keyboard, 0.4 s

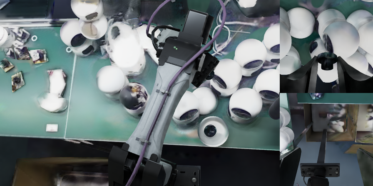R 617 749 254, 3 87 48, 100 0 -6, 87. L 5 895 274, 7 96 26, 68 -24 69, 30. Camera 1060, -18 95 24, 98 18 0

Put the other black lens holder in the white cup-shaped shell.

L> a2 f13 s52 i5 j1 x30
